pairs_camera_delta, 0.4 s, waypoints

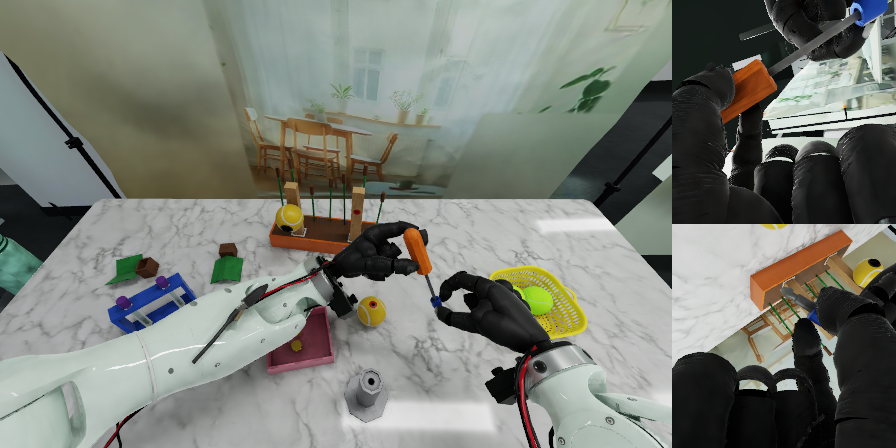R 164 124 452, -86 -6 50, -42 62 -66, 11, tips 10 -130 195, 5 -153 185, -10 -130 105, 7 -131 92, 23 -123 99. L 121 46 408, 71 5 -71, 62 -54 57, 18, tips -17 128 205, -27 162 189, -21 130 100, -12 126 85, 11 123 92. Camera 611, 0 -68 -74

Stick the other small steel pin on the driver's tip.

R: position x=+28 y=+0 z=-17 rotation rx=+0.1 ry=-0.1 rz=-0.4 grip=+29 thumb thumb_x=-10 thumb_y=+10 thumb_z=+5 index index_x=-6 index_y=-13 index_z=+6 | L: position x=+0 y=+1 z=+0 rotation rx=-0.1 ry=+0.0 rz=+0.3 grip=-18 thumb thumb_x=+0 thumb_y=+0 thumb_z=+0 index index_x=+0 index_y=+0 index_z=+0 little little_x=+0 little_y=+0 little_z=+0
